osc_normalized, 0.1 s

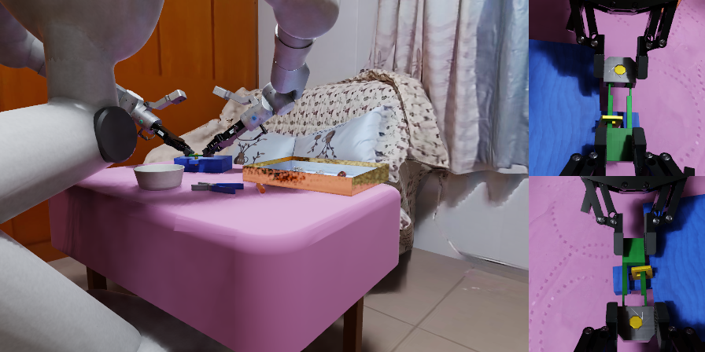R 417 -34 69, -16 79 -59, 98 8 -16, 26. L 411 39 65, -2 -84 -54, -98 -10 18, 18. Camera -518 -566 180, 92 35 -17, 36 -93 -1

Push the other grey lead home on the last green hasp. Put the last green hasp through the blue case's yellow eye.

[-0.001, 0.003, -0.002, 0.000, 0.000, 0.000, 1.00, 0.000, 0.000, 0.000, 0.000, 0.000, 0.000, 1.00]
